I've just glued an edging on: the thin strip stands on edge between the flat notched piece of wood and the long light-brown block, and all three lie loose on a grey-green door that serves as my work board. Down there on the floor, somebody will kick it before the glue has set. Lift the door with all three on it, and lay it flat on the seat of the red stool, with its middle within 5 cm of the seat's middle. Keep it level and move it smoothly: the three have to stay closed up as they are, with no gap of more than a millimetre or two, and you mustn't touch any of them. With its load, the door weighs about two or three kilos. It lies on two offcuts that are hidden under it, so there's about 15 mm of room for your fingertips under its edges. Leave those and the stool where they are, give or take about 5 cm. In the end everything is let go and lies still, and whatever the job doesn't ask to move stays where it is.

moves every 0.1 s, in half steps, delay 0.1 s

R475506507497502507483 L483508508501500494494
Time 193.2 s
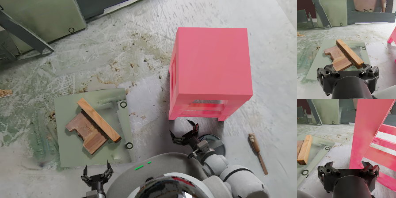C573 R535821316458560568585499553097e613744193 L441822272482561577597496525097e470742131

R452512516494506513483 L467516516502500490494
R434518521492506518470 L447520520502500490489
R431522522491508520479e480550541 L448526519501502487492e443526521
R430524524489508519486e484548550 L445526520501502487495e439526523
R450518513493502510500 L462520512501500494500
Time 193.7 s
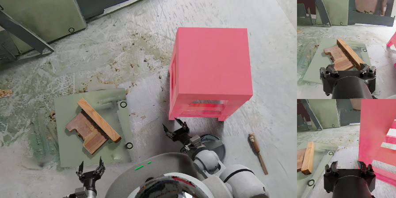C573 R522824321454558567587513548065e607753198 L433826277490561578596485524086e462747135

R453518517495502511482 L464520512501500492493
R446524522493506516482e479538539 L461524518502502486493
R434526530491508520487e476544550 L443526521501500487495
R455522517493502510500 L461520513501500494500
R457522518493502510500 L464520512501500492500
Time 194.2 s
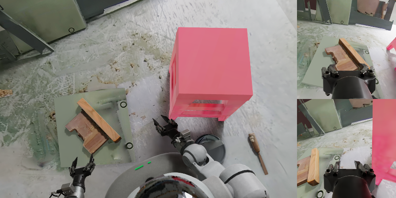C573 R509829327450556566586527543047e602762208 L423831281496561579594476523079e454752141

R448526528491506516500 L460524517501500487500
R437530533491508520500e472536553 L445530520501500487500
R458522521494506513500e499522552 L464522512501500492500
R461528520494502508500 L463524510500500491500
R454530530494504515500 L460526517501500487500
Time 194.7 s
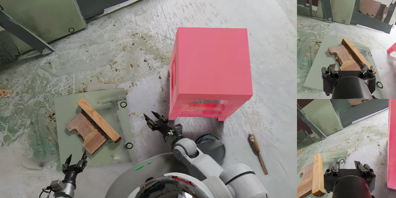C573 R498835333446553566584540537046e596769218 L415836285503559580592466522079e447757147

R443532540491506520500e465528554 L447530520501500487500
R462526522493504512500e489516550 L465524511500500491500
R467528525494504508500 L465526511500500489500
R459534532492506514500 L464528517502500486500
R448536543491506520500e463520560 L451534518501500487500
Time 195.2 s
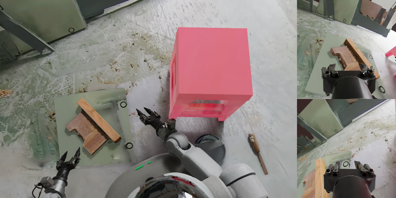C573 R488841341443550565580552530046e590774228 L406842289510557581588456520079e439760156

R466526529494504513500e489512554 L467526510500500491500e464504532
R471532526494502508500 L465528509500500491500e463504534
R462538536492506514500 L463530514501502487500
R453538547492508518500 L453534518502500486500
R468530527493504512500e481506553 L465528511500498491500
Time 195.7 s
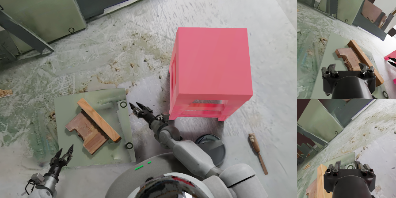C573 R477848351439545565573565522046e581778240 L397848293517554582583447518079e430763167

R474532528493504510500e488502558 L468528508500500491500
R475532533495504511500 L471526511502502490500
R475534533493504510500 L462526512501500492500
R474528524493504510500e473500545 L471526507500498491500
R481520522496504509500e484498546 L476522505499500493500
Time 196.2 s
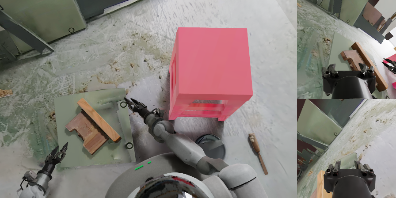C573 R470855359437542566566574515046e574779251 L389853297521551583578439517079e424765179

R487516510 L486514502
R495516507497500501500 L487512501499500497500
R491510511497500503500 L490510502
R488506512498502505500e495496531 L487508505499500497500
R489508510e497494531 L491508505
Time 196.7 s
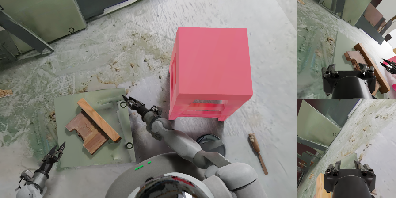C573 R468858363437541566562577512046e571779258 L386856298523550583575437517079e421765186

R490512507499498502500 L490508502499500497500
R494512508 L490508502502500496500
R494508508498500504500 L492508503
R492502503 L497508501
R496500500e503498512 L503504499
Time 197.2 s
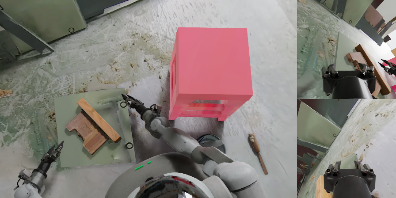C573 R466860365436540565560579511046e569778262 L383858299524549584574435517079e419764191

Re506498511
hold
hold
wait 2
R503520497498498499500 L500518500
R506540492495494498500 L500536500
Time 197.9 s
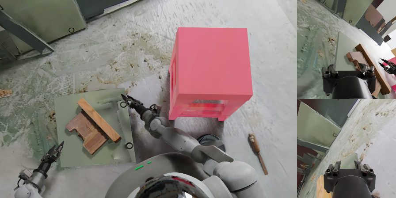C573 R466860365435540565560579511046e569778264 L384858299524549584574435516079e419765193

R504552486493494497500 L503548499
R497548488495494498500 L502550495
R487536490496494498500e479492528 L506540496
R486528492e480492526 L511530496
R478518490 L512518497
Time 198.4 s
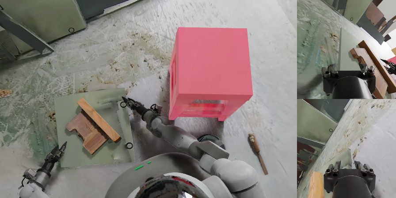C573 R466869363434543561561579511046e565776269 L385867299525549584574435516079e418765204

R474514489 L513510499
R474504491 L513506501
R479500493 L513504501
R487502494498500499491 L505500498498500499484
R491500496500500500491 L495500496500500500484
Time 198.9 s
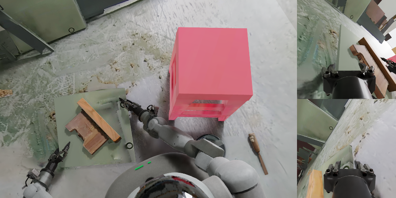C573 R462872362434544561561578511045e561776271 L389869299525550583574435517077e420766204

R491498496499498502481e504496515 L492500494500500500469
R491498496499498502486e505494518 L494500499501500498476
R488496493503496499465 L498496504503500499460
R485490494502498501467 L500488511504500500460
R484482493501498503467 L501480513505500498460
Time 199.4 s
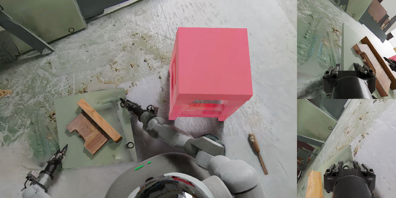C573 R462872363434544561562578510034e561775273 L387871296524551582574435518043e419765205

R482476492501498503467 L500476515507500499460
R480468496 L497470516508500497460
R477464498504496506490 L496464518508500497490
R475462502504496506490e515494515 L493462521509500495490
R473460506504496506490e513494519 L489464524508500497490
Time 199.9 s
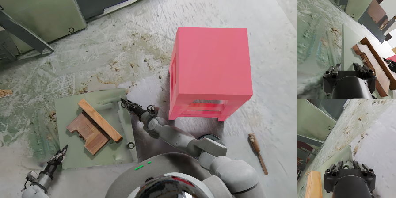C573 R463871362435546561563577509034e564775272 L388870296526550582573434518040e419765203

R470456509505496504490 L489464526506500496490
R471454511504498506490 L486462527508500497490
R472452509503498508490 L487458525508500497490
R475452507504498506490 L489456524508498497490
R476452505504498506490 L490456522507498499490
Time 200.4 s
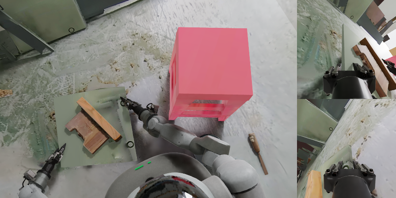C573 R463867363435546561563577509033e568775274 L387866297528549583570431517038e418765202

R477454503504498506490e518494514 L491458520507500499490
R477462503504496506490e511494516 L492466518507500499490
R474468504504496506490 L492472518507500499490
R476472505504498506490 L493476516506500501490
R477474503504498506490 L493478516506500501490
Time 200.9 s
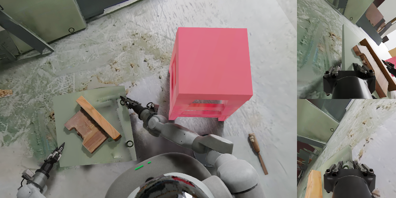C573 R463864363435546561563577510032e571774275 L386863298528549583570430517037e418765199

R477474503504498506490 L495478517506500501490
R477474503504498506490 L494478515506500501490
R479478502 L495480515
R483482499 L497486512
R486490496 L500492509
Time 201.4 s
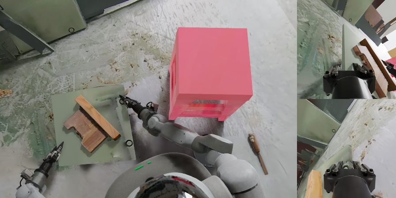C573 R462862364434544561562578511032e571774275 L385861299527547584570431516037e418765198

R489494495 L504496506
R489496495 L505498504
R489496495 L505498504
R490496493 L505498504
R490496493 L505498504
R490496493 L505498504
R490496493 L505498504
R490496493 L505498504
R490496493 L505498504
R490496493 L505498504
R490482493 L505484504
R490466493 L505468504
R488440493 L502442505
R488424493 L502424505
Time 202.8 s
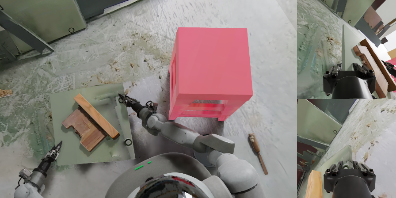C573 R461857365434543562562578511032e573773276 L384856299527547584570430516037e418764194

R483398495 L496400509503502499490
R479382497 L492384514
R477374498501500503490 L488374517505504498490
R477374498 L486374518505504498490
R477376498 L487376519504504495490
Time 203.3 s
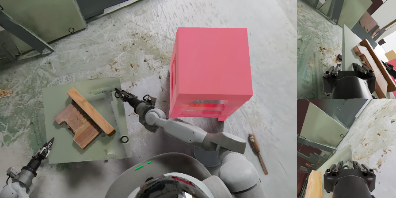C573 R458833365435544562562578510032e583771277 L381832301529546584569429516036e416759179

R477374503501500503490e507496503 L488376521504504495490e454452471
R479372504e501500503 L488374523503504497490e438432468
R481374503 L493380521501506498467
R485378504501500503490 L499384522502506496467
R489376506 L501384522502506496467
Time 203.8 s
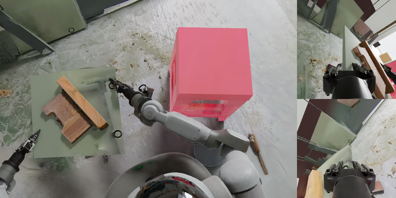C573 R455804368436544563562578508032e585770280 L375802305531544584566426514033e404745173

R489376506501500503490 L504384521501506498490e433390488
R490374507e477496518 L504384521501506498490e441390496
R503374508501500503490e478498514 L515382524501508498490
R514376508501502503490 L525384528502508501490
R538386513501504503490 L548392534502508501490
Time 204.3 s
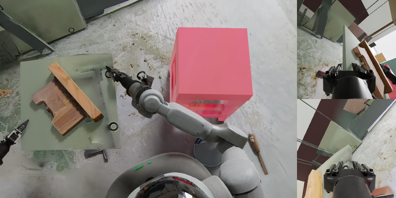C573 R456776371438544565562578507032e583768285 L375774311535543583565425512032e390720171

R557394514 L566402538502508501490e478428506
R579412515502504501490 L588420539501510498490
R589420515502504501490e547486499 L596430540501510498490
R582442512502504501490e546490490 L590448533501510498490
R569458507 L580462527502508501490
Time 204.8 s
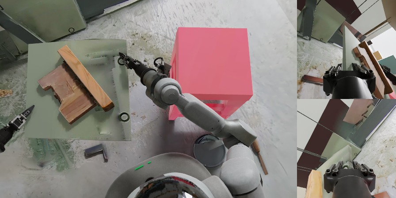C573 R474755376442544568562578503031e589764288 L390753320539543582565425508032e385708172

R564468504501502503490 L575472524500508500490
R541478501 L554482515500506500490
R541480501 L554482515501506498490
R555484500500500500490 L566486518501506498490
R567478506 L579480524501508498490e496508520
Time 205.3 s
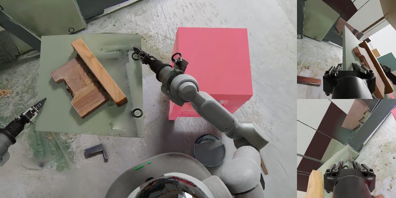C573 R488749379443544570562579501031e599761286 L403748325541543580566425506032e384709175

R543480502 L558482517501506498490e494492515
R544486500502500501490e529496478 L557486514503506499490
R555492498499502502490e535494470 L567490517500506500490
R569490502 L580490522501508498490
R545486502 L558486517503506499490
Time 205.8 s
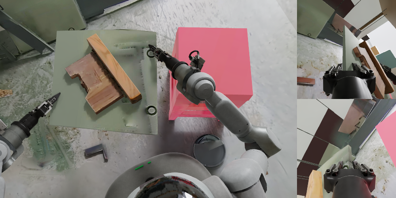C573 R504747381446544572562578499031e608759280 L416746330544544579566425505032e384712179

R545490502503500499490 L561492516503506499490e497504523
R556496501502502501490 L571494518501506498490e494506528
R569496502502502501490 L581494520501508498490
R546492501 L559492515501506498490
R546490501502500501490 L559492515502506496490
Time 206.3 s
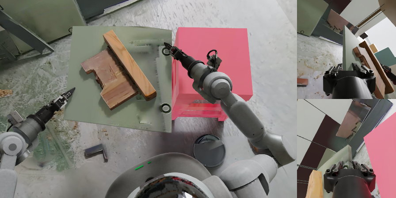C573 R519747383448543574562579497030e618755273 L430745335546543577566425502032e383716186

R555492498500502500490 L568492519503508499490
R569494502 L582494523503508499490e498516543
R544492500 L559490515503506499490e495496531
R544494500502500501490e513496471 L560492513501506498490
R555498498500502500490e516496463 L569496517501508498490
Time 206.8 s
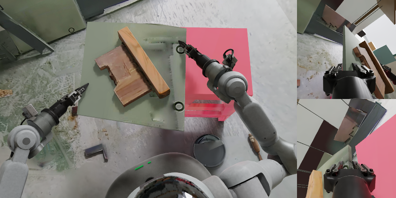C573 R533746384450543575562579496030e624752265 L442745339549543576566425500032e383719193

R569496502500504500490 L582494521501508498490
R543494502 L560492513503506499490
R545494502 L562490514503506499490e500504535
R555498500499500502490 L571492518503508499490e501504547
R570496505500504500490e531472465 L584492522501508498490
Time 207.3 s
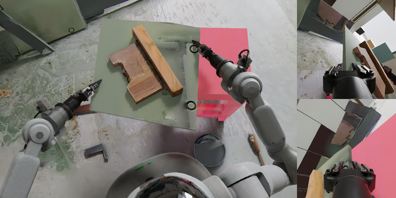C573 R548746385453543577562578494030e628751258 L455745344551543574566425498032e384723202

R545496502e532468477 L562492512501506498490
R545494502502500501490 L562492512501506498490
R554494502502500501490 L571492518503508499490
R568494504499502502490e527468473 L584492522503508499490e513512560
R543494502e532460481 L560492513501506498490e506498542
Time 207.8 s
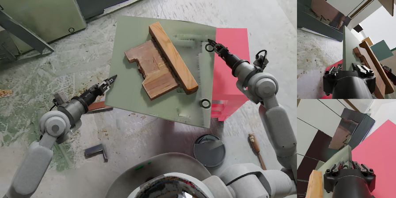C573 R564746386456543579561579491030e632747250 L470746348554543572566425496032e387727213

R542492503500500500490 L559492515501506498490
R552492506 L567494521503508499490
R567494508500502500490e525466478 L581494525503508499490
R540494503e530456482 L557492514501506498490
R540490504500500500490 L558492517501506498490
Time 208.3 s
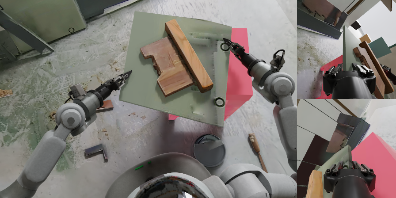C573 R579747388459543580561579489030e637741245 L484746353557543570566425493032e390729225

R551488507502500501490 L568492524503506499490
R566492509502502501490e523462484 L583494526503508499490e530508566
R540494504e528450486 L559494515503506499490e517498545
R539492506500500500490 L558494517501506498490
R551492509 L568494524501506498490
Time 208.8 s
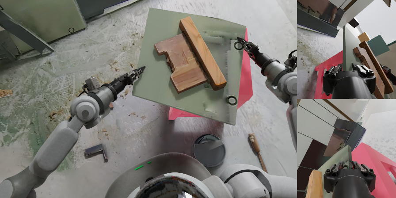C573 R593747389462543582560579487030e641734241 L496746358559543568565425491031e396731236

R564494513502502501490e520460494 L582496527503508499490
R562502512e525450493 L579504528503508499490
R562506514501502498490 L577510528501506498490
R541502511 L559506520
R530510511e518458504 L549512517503506499490
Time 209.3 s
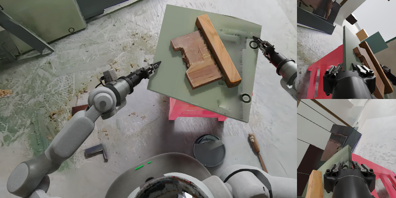C573 R610750392465543583560579485030e644728239 L512748364562543565565425488031e404734247

R526514509499498502490e520448504 L545516518503506499490
R518512508 L538514513
R505512509 L528514506
R499514508e512466507 L521518503
R496514505e515460506 L519518502
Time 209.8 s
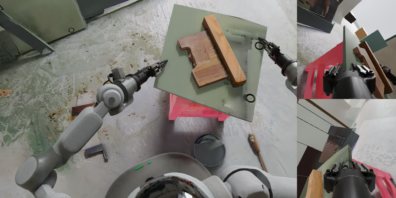C573 R617755393466543583559579484030e646722238 L518753367563543564564425487031e408735251

R491508505 L515512500
R489502506 L513508501
R489504506 L512510499
R489506504e509468509 L512510497e503498503
R490504502e511462509 L512508497500502500490e502498505
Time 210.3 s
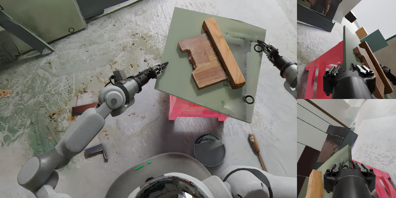C573 R617759392466543583559579483030e648718239 L519758367564543564564424487031e409737251

R489506500498498499490 L513508495
R489508500 L513508495498502499490
R489506500 L513508495
R489506500e504484511 L513508495
R489506500e504484511 L513506495
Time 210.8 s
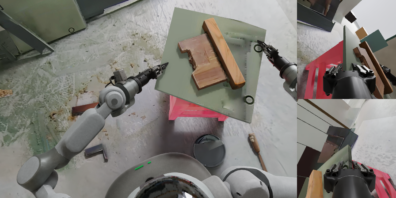C573 R617759393466542584559579484030e649714239 L519759367564543564564424487031e409736251

R489506500 L513506495
R489506500 L513506495
R489506500 L513506495
R489506500 L513506495
R489506500 L513506495
R489506500 L513506495
R489506500 L513506495
R489506500 L513506495
R489506500 L513506495
R489506500 L513506495
R495506498496496498514 L506506496498502499514
R501506498 L501506498
R503506497496496498516 L498506499500502500516
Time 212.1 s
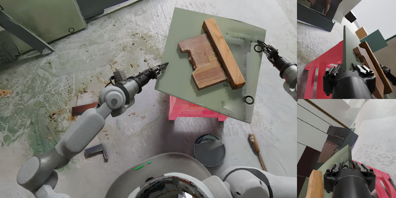C573 R617759392465542584559579485034e649713239 L520758367564542564563424487036e409736251

R516510498496500498508 L488512501498500504507
R530508491496502498508e506474496 L476510500498498504507
R540504485496504498505e505470489 L463506499498498504505
R548488471495504496510 L452496485497498503509
R549472458497502497507 L443484475496498505507
